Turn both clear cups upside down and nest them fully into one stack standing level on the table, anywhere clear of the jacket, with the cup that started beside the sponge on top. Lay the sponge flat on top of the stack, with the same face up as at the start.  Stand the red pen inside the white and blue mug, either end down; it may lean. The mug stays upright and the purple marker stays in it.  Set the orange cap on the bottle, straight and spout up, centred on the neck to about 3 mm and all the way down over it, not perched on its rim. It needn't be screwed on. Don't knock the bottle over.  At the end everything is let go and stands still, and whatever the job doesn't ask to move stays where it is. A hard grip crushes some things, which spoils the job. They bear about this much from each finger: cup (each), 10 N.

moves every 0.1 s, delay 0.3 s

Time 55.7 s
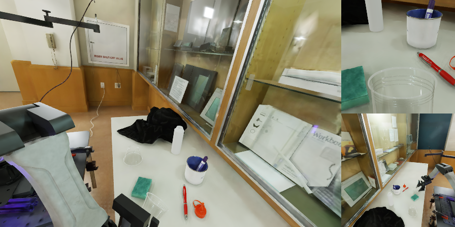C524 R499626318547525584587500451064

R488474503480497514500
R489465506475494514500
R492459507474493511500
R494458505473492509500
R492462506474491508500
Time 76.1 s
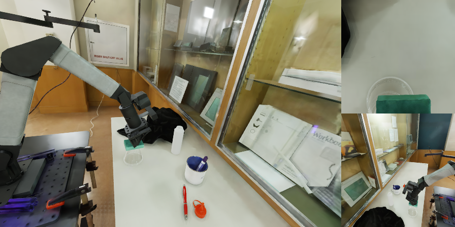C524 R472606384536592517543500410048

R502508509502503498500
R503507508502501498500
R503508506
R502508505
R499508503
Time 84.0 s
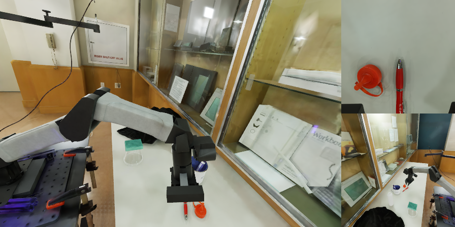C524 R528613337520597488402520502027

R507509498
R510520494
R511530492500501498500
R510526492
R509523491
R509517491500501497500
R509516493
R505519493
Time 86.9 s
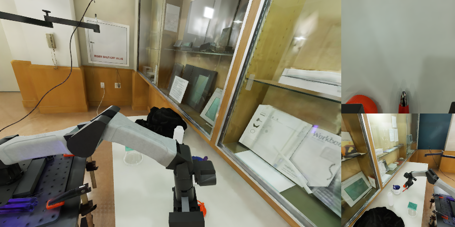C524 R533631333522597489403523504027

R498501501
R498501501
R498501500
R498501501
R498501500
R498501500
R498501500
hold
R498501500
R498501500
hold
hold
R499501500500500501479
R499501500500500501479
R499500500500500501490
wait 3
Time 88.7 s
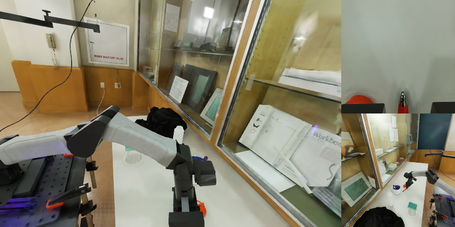C524 R532632333522597489403522504009

hold
hold
hold
hold
R500496500
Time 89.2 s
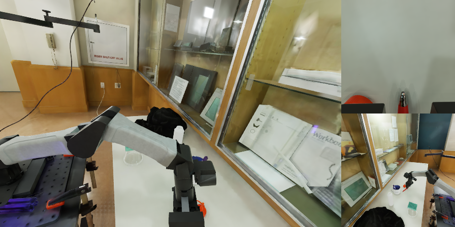C524 R532632333521597489402521504009

R499491501
R497482502499497498500
R496474504497495497500
R496468505494489495500
R501461506492483492500
R508456511490478488500
R514451514490476484500
R518447515489475482500
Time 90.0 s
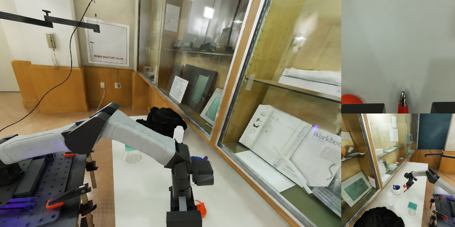C524 R527632333517598487402517497009

R519447514489475481500
R520447513489475481500
R518450513490475482500
R516451513490475483500
R515451513490475483500
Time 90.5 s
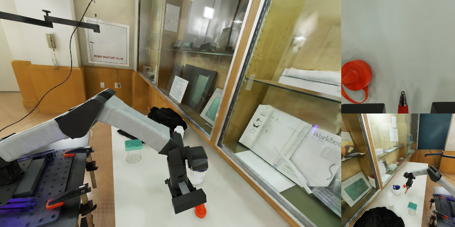C524 R525625338527595485407522469009

R514451514489475483500
R514450515489475483500
R514449515490475482500
R514449515490475482500
R512449515490475483500
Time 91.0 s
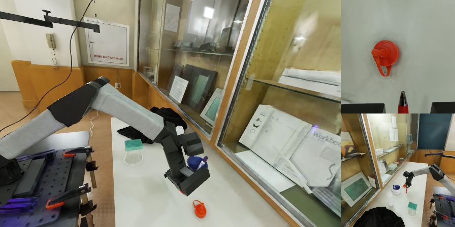C524 R525618343541590486425524438009

R513449515491475483500
R511450517491475483500
R510451518492474483500
R508451519492474484500
R509450520492474484500
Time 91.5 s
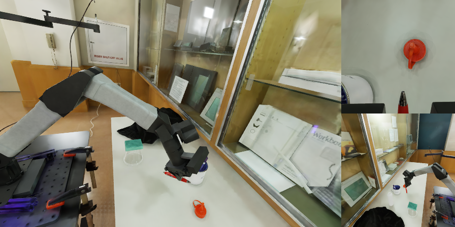C524 R525612347552585489447522418009

R508450520492474484500
R507450520492473484500
R505451519492473484500
R505451520492473484500
R504451520492473484500
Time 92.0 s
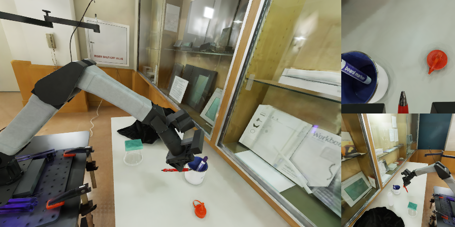C524 R525605351560580497475515404009

R504452520493473484500
R503453520494475484500
R503453519494477485500
R503457516497483486500
R503461513499488488500
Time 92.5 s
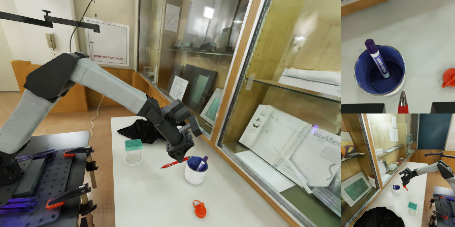C524 R524598357566575509507506400009

R503465510501493489500
R504468507501495491500
R503469506502497491500
R503469507502497491500
R503469507503497491500
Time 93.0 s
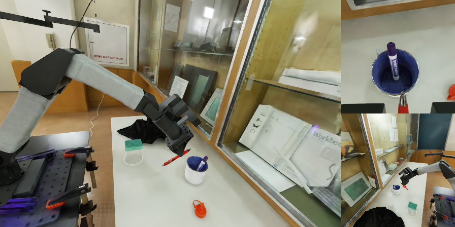C524 R524594360567572516522500403009

R504471506503498492500
R505476505502499493500
R504488502501500496500
hold
R499506499
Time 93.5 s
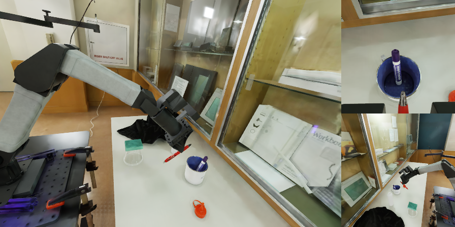C524 R525588361571568518525500403009

R498507499
R498507499
R498507499
R498507499
R498507499
R498507499
R498506499
R498506499
R498506499
R498506499
R499505500
R499505500
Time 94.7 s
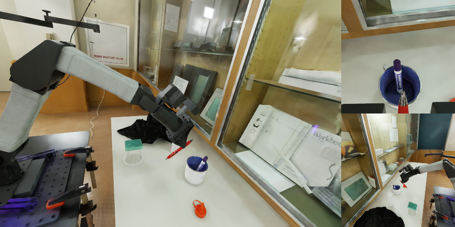C524 R526585362573565519525500403009

R499505500
R500503500
hold
hold
hold
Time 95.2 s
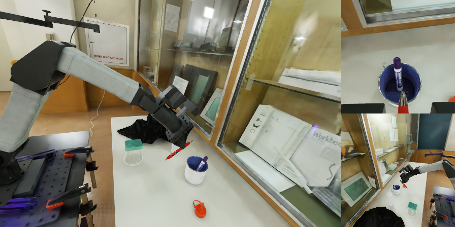C524 R525586361572566519525500403009

hold
R507498502501500498500
R513498503501500497500
R527493505502500491500
R541484506504500485500
R541476506504500484500
R548466507506501477500
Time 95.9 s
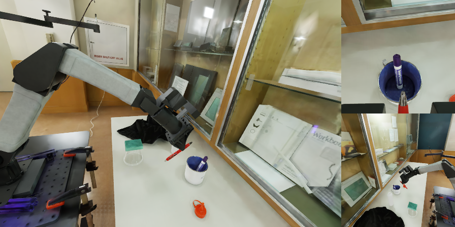C524 R525589361571568519525500403009

R551460508507500472500
R544463507506500475500
R541466506507500474500
R540467506507500472500
R539469505508500470500
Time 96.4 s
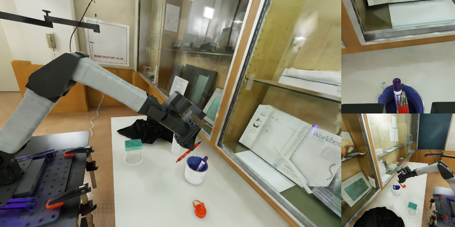C524 R537588364580556521525500403009

R534475505508500470500
R527486503507500474500
R522492501506500477500
R513501499505500482500
R506507497504500487500
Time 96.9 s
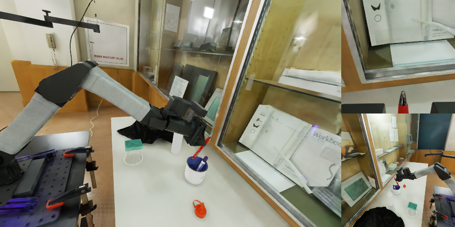C524 R549584367592530524525500403009

R501512495503500491500
R499514495502500493500
R501506495502500493500
R501505495502500494500
R501502495502500494500
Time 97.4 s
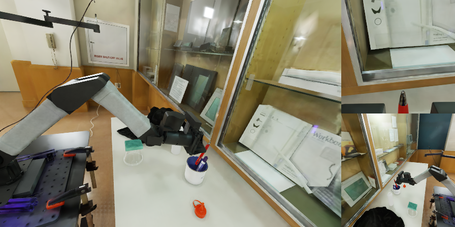C524 R550593368595520525525499403009

R501501495502500495500
R501502495501500496500
R501502495501500496500
R501502495501500496500
R501502495501500496500
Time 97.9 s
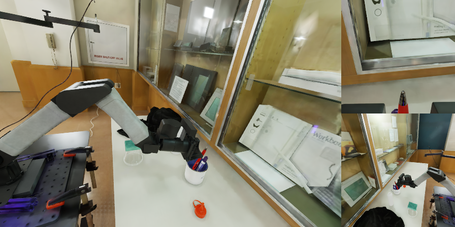C524 R548600367595519525525499403009

R503499495501500496500
R502499495501500497500
R502498495501500497500
R502497494501501497500
R503497494501501497521
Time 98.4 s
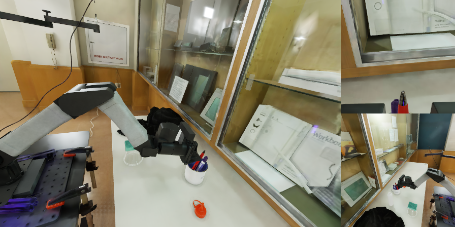C524 R547604367595519525526500403009

R503496495501501497521
R503495495501501497515
R503494495501501497500
R504494495501501497500
R503495495
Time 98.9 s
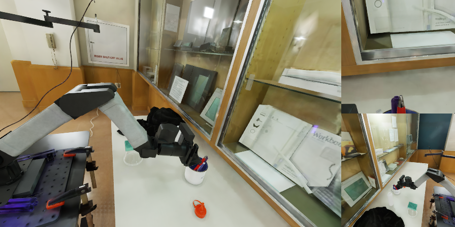C524 R547605367595520525526500403031

R502497495
R501499497
hold
hold
hold
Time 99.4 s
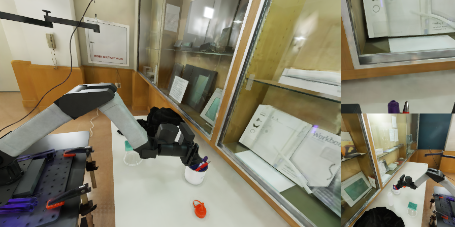C524 R548603366595517524525500403030

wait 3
R500497501
R499494501
R496484500
R493475500501499499500
R484467497
R479455495501499496500
R477455490502501495500
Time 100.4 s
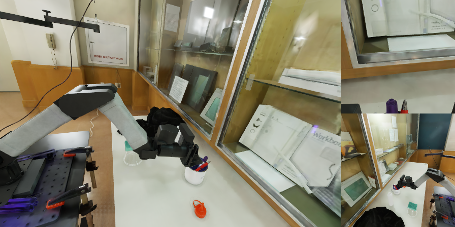C524 R547605365595518524525500403030

R480461485502502495500
R487479478502505498534
R492496470501508501534
R497498473501509502522
R496501472501512504500
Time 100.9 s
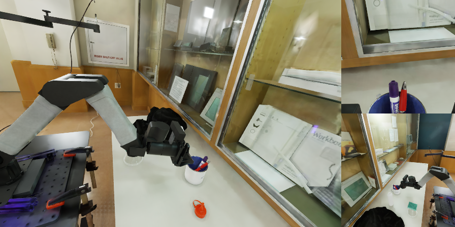C524 R536603361595522524524501403041

R496506471501514507500
R495506475501513508500
R492512471500516512500
R490517468500519515500
R488519467500521518500
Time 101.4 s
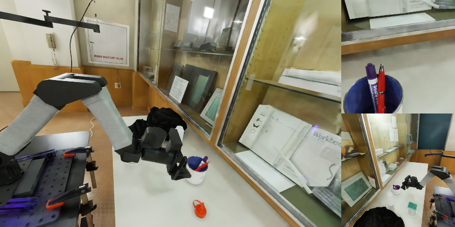C524 R533608353595529514514503401064

R489517468500522518500
R495506475500517513500
R497502478500517511500
R496503480500516511500
R495504481500515511500
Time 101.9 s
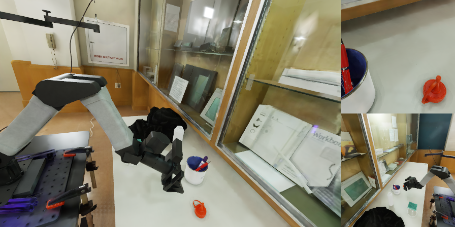C524 R528618344588547496493503400064

R497503481499515511500
R497505482499514511500
R498505484499513510500
R501501487500509507500
R505497490500507504500
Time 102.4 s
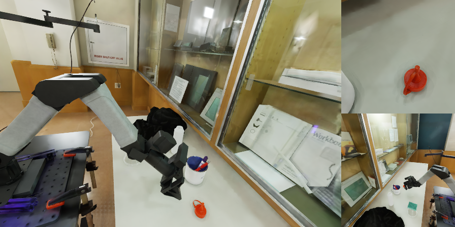C524 R527620339580557482477502403064

R505495492499505502500
R505494494499503501500
R503494495
R502495496
R503494496
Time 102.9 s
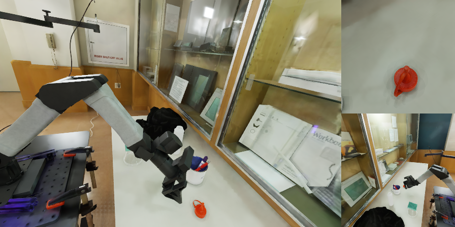C524 R528621336575561476469501405064

R503494496
R503494496
R502496497
R501498498
hold
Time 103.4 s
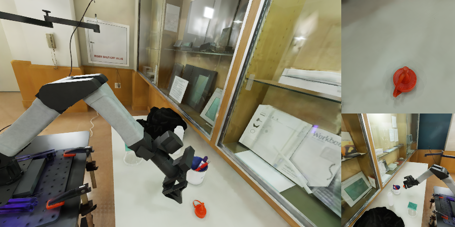C524 R529621336575562475468501405064

hold
hold
R503503500
R506508498500499501500
R514515495
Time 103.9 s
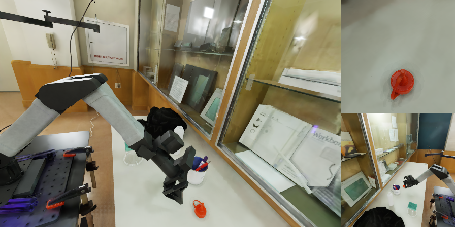C524 R529620335574562474467500405064

R518521491
R520524490
R519523491
R513515496500497502500
R511510499500497501500
R511507500500497501500
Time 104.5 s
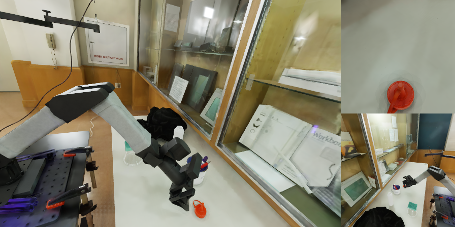C524 R537627331574562472465500406064

R514508500500497501500
R512509499500497501500
R506510499500497502500
R503510499500497503500
R503509500500497502500
